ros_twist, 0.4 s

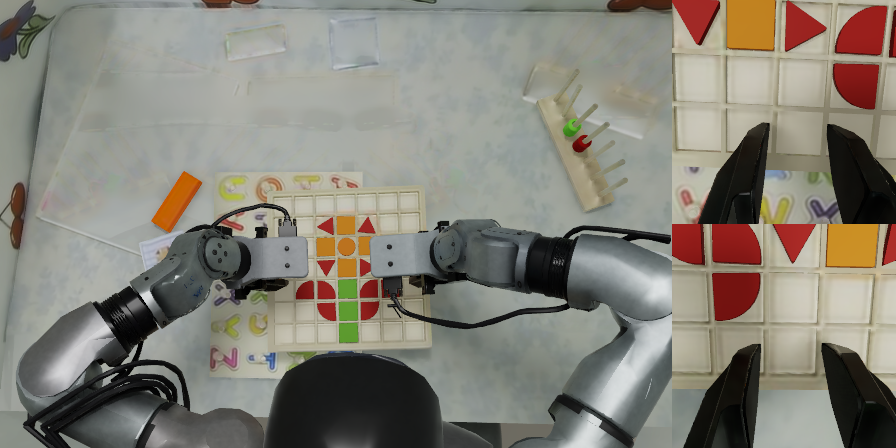R 223 -33 52, -3 36 -93, 100 7 -1, 32. L 211 145 56, 2 -38 -92, -100 -7 1, 32. Camera 132 -13 876, 17 10 -98, 4 -99 -10

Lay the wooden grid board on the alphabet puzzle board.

right_twist: {linear: {x: -0.012, y: 0.124, z: -0.002}, angular: {x: 0.02, y: 0.00, z: -0.02}}
right_gripper: {position: 0.000}
left_twist: {linear: {x: -0.010, y: 0.125, z: 0.000}, angular: {x: 0.01, y: -0.01, z: -0.02}}
left_gripper: {position: 0.000}
